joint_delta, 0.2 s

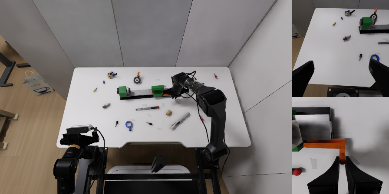R joints 22 122 -82 -3 53 19, 374 -157 45, 1 0 -100, 8 -100 0, 10. L joints -2 0 -28 4 71 -6, 89 320 245, 77 4 -64, 7 -100 2, 100. Camera -126 32 1012, 46 0 -89, 0 -100 0

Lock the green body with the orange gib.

R500509488506504491490
